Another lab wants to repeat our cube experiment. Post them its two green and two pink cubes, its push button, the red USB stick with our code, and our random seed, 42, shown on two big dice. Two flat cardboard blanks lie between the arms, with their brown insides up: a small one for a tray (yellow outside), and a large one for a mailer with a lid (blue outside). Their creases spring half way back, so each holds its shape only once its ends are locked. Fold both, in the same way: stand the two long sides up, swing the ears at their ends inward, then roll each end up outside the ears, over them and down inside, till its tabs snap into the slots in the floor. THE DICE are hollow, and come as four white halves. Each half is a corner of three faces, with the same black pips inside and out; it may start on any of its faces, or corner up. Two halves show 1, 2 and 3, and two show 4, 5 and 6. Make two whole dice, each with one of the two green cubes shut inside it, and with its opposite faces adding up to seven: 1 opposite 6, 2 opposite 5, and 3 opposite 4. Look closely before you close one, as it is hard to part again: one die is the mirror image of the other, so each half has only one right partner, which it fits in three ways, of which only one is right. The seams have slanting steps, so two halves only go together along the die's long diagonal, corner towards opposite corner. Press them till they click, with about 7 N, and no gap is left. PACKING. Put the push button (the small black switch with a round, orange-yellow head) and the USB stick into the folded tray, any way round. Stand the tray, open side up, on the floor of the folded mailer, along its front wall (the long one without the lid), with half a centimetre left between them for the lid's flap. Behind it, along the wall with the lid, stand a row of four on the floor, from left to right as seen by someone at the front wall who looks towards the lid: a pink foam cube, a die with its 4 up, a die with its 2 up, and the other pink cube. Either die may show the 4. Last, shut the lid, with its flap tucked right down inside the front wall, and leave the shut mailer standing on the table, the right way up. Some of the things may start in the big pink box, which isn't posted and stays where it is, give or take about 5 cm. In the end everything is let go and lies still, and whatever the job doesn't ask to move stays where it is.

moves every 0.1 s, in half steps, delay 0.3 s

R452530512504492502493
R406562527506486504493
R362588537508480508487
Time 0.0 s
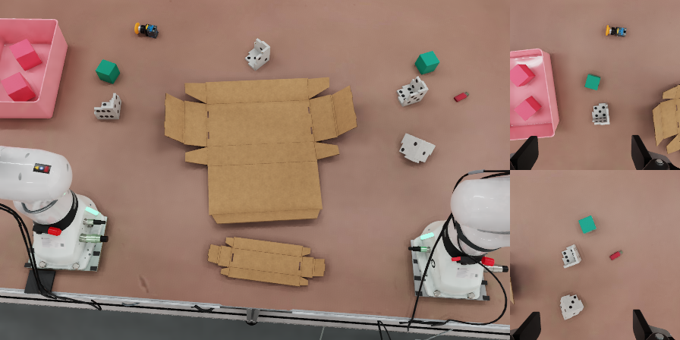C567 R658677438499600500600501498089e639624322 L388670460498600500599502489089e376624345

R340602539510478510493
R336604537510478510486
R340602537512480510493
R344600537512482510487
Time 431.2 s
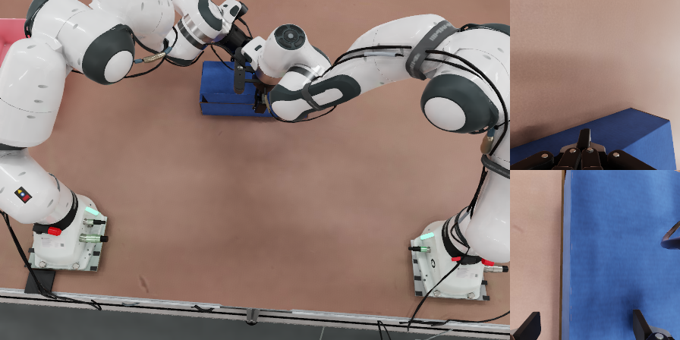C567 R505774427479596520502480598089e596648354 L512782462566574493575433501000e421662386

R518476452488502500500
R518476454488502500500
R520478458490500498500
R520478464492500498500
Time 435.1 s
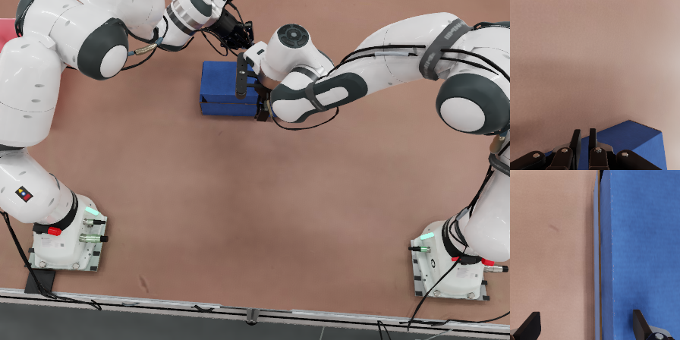C567 R507771417479597512502488599089e599644351 L505775471566575496575434499012e418660386

R504532490 L402428451494502498529
R504530492 L400428449496504496518
R502526492 L402432447496504496517
R500524492 L400434443498504496516
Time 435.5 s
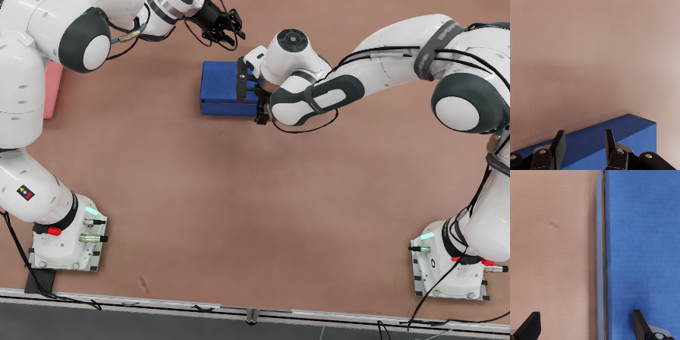C567 R507775416479597511502489599089e598646353 L492766472566575496575434501043e411651383

R500524492 L399436439498504496511
R500524492 L403438435498504496510
R502524492 L403438433498504496510
R502524492 L403438431498504496509
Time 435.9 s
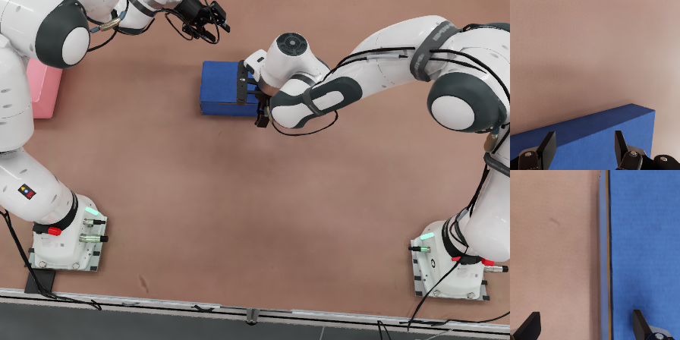C567 R507778416480597510502490599089e597647354 L479758471566575495576434501065e404643379

R502524492 L409442433498504496509
R504524492 L431452439498504494500
R504524492 L442458442498504494509
R504524492 L450464446498504494509
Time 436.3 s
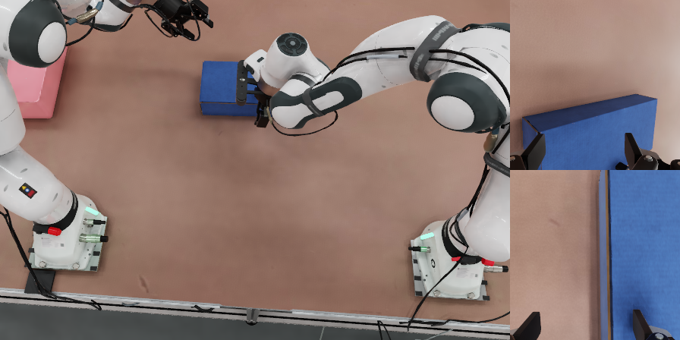C567 R507778416479597510502490599089e597647354 L466752467565576495576435501079e397637373

R504524492 L454468450498504496509
R504524492 L458468452498504496500
R504524492 L464468454498504496500
R504524492 L468470456498504494500
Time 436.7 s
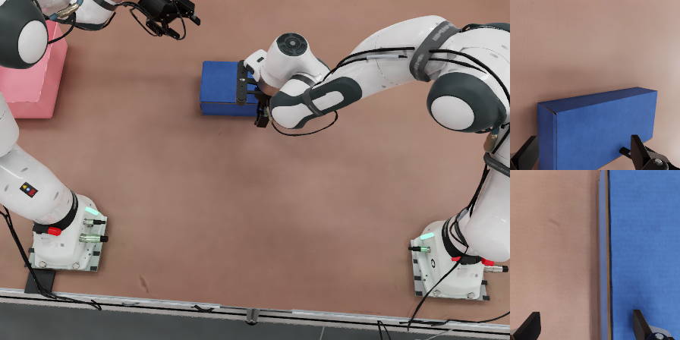C567 R507778416479597510502490599089e597647354 L458747463565576495576435502088e392633368

R504524492 L472472458498504494500
R504524492 L474474460498504494500
R504524492 L474474460500504494500
R504524492 L474474460500504494500
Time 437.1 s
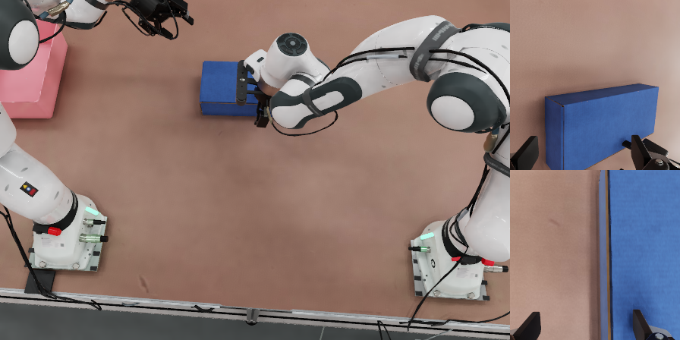C567 R507778416479597510502490599089e597647354 L454745462565576495576435502088e389632366

R504524492 L480478460500504494500
R504524492 L484478462500504496500
R504524492 L488482464
R504524492 L490482466
